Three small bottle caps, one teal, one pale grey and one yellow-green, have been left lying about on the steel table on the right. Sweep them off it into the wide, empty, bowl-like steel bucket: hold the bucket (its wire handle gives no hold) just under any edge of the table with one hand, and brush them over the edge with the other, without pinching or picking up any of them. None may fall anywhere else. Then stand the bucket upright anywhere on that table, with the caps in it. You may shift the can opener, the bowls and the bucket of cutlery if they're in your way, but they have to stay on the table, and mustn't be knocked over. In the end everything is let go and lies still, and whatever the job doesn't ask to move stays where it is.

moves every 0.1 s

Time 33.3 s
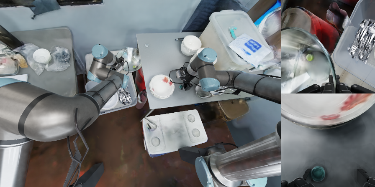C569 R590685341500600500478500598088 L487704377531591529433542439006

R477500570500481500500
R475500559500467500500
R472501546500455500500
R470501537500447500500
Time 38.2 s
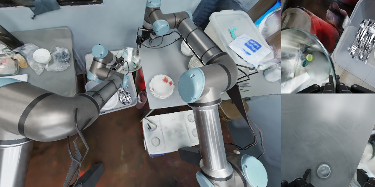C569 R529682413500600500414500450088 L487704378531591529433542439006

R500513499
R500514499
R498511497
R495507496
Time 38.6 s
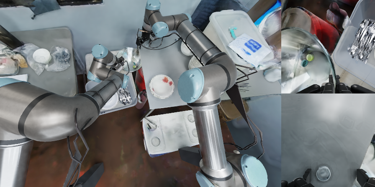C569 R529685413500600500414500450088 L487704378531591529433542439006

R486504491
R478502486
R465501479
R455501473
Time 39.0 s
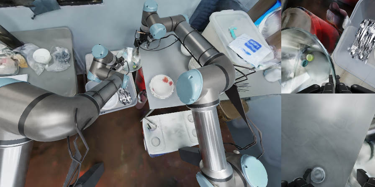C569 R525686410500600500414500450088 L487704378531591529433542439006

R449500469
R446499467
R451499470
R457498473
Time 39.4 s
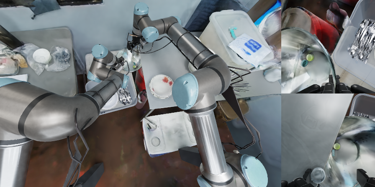C569 R512686403500600500414500450088 L487704378531591529433542439006

R467497480
R477496486
R486488491
R492479495
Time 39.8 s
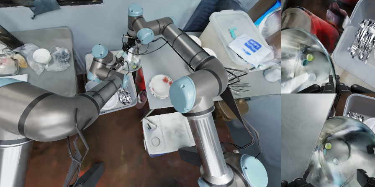C569 R506685399500600500414500450088 L487704378531591529433542439006

R495474497
R497471498
R498476499
R499483499
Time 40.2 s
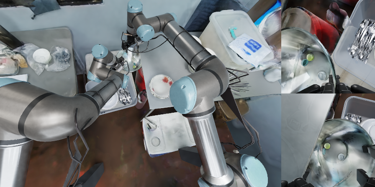C569 R505680399500600500414500450088 L487704378531591529433542439006

R499489500
R499492500
R499494500
R499495500
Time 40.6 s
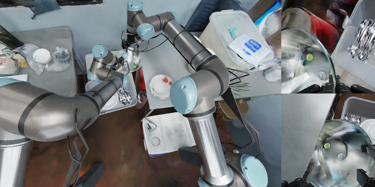C569 R505678399500600500414500450088 L487704378531591529433542439006

R499496500
R500497500
hold
hold
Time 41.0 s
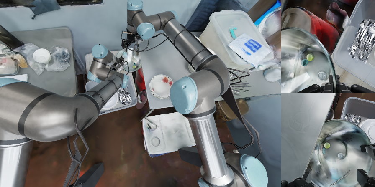C569 R505677399500600500414500450088 L487704378531591529433542439006

hold
hold
R500502500
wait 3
R504492501 L489500498
R507483501 L478501496
R523470503 L459501492
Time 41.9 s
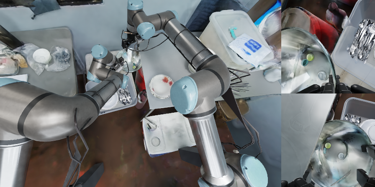C569 R506676399500600500414500450088 L485705377531591528433542439006

R537457506 L442499490
R552451508 L443483490
R562449509 L449468491
R569449510 L469442494
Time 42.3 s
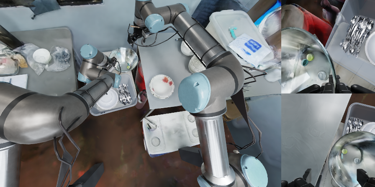C569 R517666401500600500414500450088 L472702375531591529433542439006

R573449511 L487421496
R575449511 L505405499
R576449511 L518396501
R576448511 L530393502
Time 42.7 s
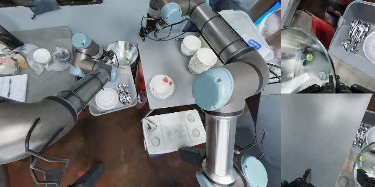C569 R534654403500600500414500450088 L472681374531591528433542439006

R575448511 L539391504
R575447511 L553407506
R575447511 L566423509
R574448510 L579447511
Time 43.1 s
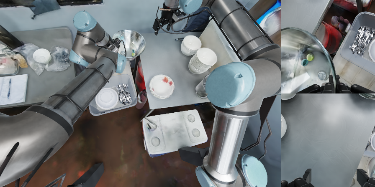C569 R552642406500600500414500450088 L484659376531591528433542439006

R572449510 L589467512
R562456509 L595481513
R552463508 L598492514
R535474505 L595499513
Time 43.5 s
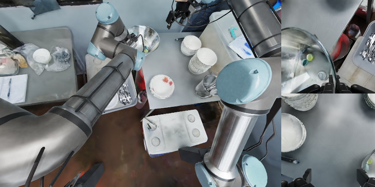C569 R568631408500600500414500450088 L506653379531591529433542439006

R522483503 L592503513
R512489501 L573514510
R506493500 L555524507
R502496500 L534527505
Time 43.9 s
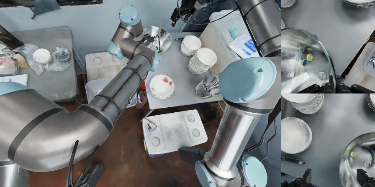C569 R572628409500600500414500450088 L525655381531591529433542439006

L519527503
L510520502
R498501500 L505513501
R498502500 L502508501
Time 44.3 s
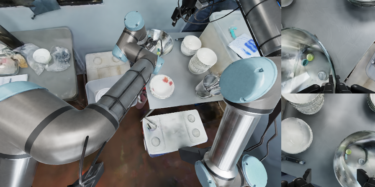C569 R572627409500600500414500450088 L528660382531591529433542439006

R498502500 L501504501
R498502500 L500503500
hold
hold
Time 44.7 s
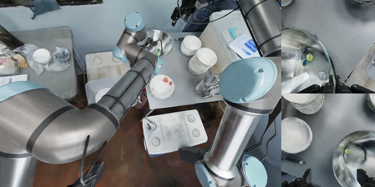C569 R572627409500600500414500450088 L528661382531591529433542439006

hold
hold
L499500500500500500540
L499499500500500500540
L498493498500500500540
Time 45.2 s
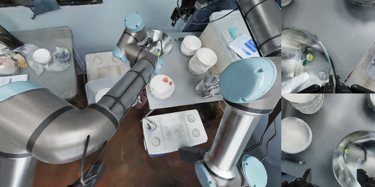C569 R572628409500600500414500450088 L528661382531591529433542439009

L496488496500500500540
L491475492500500500540
L487463489500500500540
L484454486500500500540
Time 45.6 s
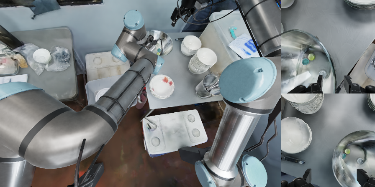C569 R572628409500600500414500450088 L527657380531591529433542439047

L481447485500500500540
L483452486500500500539
L485458487500500500528
L489470491500500500514
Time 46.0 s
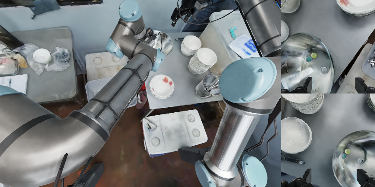C569 R572628409500600500414500450088 L523645377531591529433542439085

L492481494
L495489497
L497494499
L498496499
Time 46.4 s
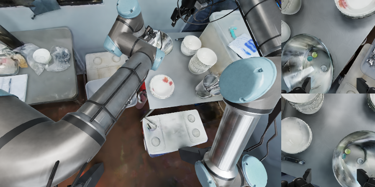C569 R572628409500600500414500450088 L522642376531591529433542439087

L498497500
L498497500
L499498500
hold
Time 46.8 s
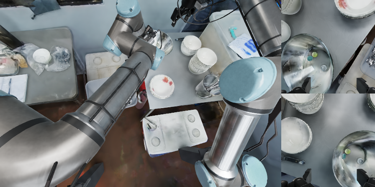C569 R572628409500600500414500450088 L522642376531591529433542439087

hold
hold
hold
hold
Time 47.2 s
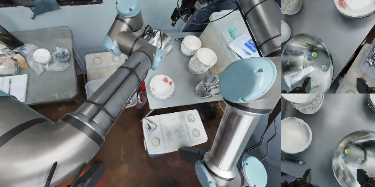C569 R572628409500600500414500450088 L522642376531591529433542439087

hold
hold
hold
hold
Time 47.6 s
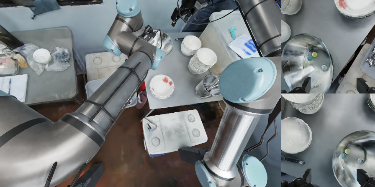C569 R572628409500600500414500450088 L522641376531591529433542439087

hold
hold
hold
hold
